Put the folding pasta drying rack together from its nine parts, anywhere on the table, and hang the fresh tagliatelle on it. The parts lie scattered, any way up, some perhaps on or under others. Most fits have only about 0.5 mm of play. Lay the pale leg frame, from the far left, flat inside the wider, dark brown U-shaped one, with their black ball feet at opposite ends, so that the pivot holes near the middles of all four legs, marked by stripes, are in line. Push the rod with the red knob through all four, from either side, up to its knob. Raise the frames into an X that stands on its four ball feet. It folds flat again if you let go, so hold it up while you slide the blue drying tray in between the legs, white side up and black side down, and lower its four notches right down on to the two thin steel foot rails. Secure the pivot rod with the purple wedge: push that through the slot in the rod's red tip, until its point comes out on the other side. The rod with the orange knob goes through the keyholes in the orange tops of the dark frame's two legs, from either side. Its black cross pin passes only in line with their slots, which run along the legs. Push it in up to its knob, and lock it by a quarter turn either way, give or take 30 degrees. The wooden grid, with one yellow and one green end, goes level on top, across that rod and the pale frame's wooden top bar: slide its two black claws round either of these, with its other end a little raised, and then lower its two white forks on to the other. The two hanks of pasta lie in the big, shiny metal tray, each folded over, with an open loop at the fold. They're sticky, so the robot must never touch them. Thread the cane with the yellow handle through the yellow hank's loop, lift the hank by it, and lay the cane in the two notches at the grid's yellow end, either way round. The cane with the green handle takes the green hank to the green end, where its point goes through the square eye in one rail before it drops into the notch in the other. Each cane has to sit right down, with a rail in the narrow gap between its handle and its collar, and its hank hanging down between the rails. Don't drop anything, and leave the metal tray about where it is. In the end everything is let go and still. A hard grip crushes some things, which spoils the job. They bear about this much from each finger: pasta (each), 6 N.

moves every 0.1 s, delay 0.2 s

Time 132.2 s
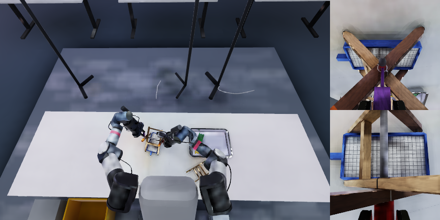C558 R493825374451586513527501596022e570766321 L453812386547587487528499596018e414750331

L500503500
L500503500
L500504500
L500504500e500496502
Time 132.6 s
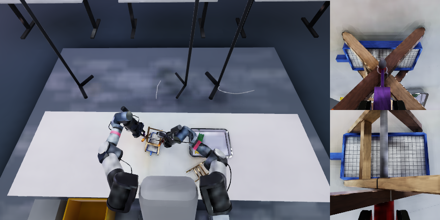C558 R493825374451586513527501596022e570766321 L453813386547587487528499596018e414750331

L500504500e499496502
L499504500
L499504500
L499504500
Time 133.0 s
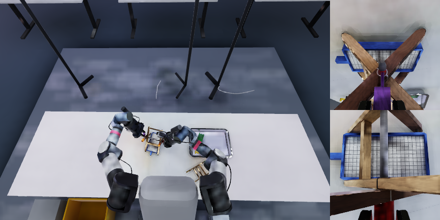C558 R493825374451586513527501596022e570766321 L454814386547587487529499596018e414749331

L499505500
L499504500
L500500500
hold
